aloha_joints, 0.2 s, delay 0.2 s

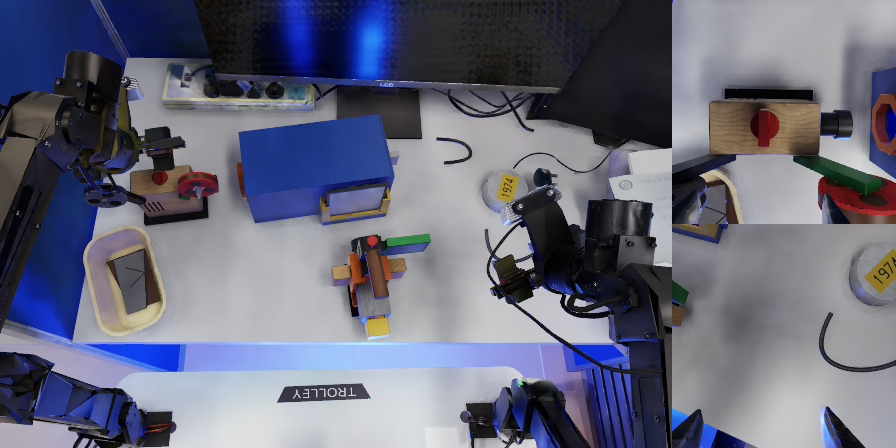R joints -4 53 62 -70 -14 -25, 213 -280 200, 46 20 -87, 41 -91 0, 59. L joints -8 93 94 -70 -3 -15, 367 264 202, 33 0 -94, 13 -99 4, 60. Camera 7 -2 856, 37 -3 -93, -2 -100 3
[-0.139, 1.616, 1.647, -1.223, -0.052, -0.263, 0.68, -0.076, 0.918, 1.077, -1.217, -0.245, -0.436, 0.68]

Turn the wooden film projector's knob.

[-0.139, 1.615, 1.653, -1.218, -0.053, -0.265, 0.69, -0.076, 0.918, 1.077, -1.218, -0.245, -0.436, 0.68]
